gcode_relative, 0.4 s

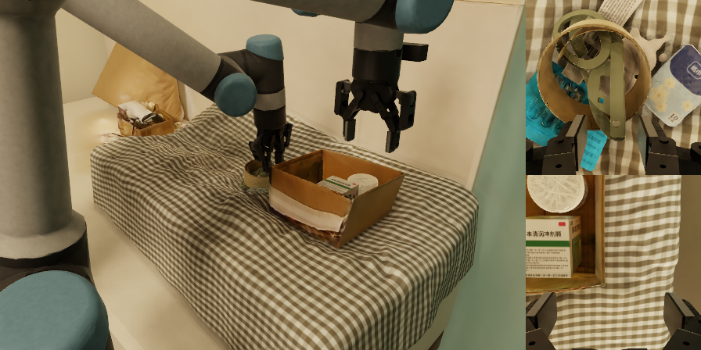R 546 -234 401, -3 -7 -100, 1 -100 7, 74. L 604 59 227, 10 0 -99, 99 9 10, 36. Camera -44 -591 699, 60 64 -48, 73 -69 0

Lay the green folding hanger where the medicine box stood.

T2 G91 G1 X-0.3 Y0.3 Z-0.1
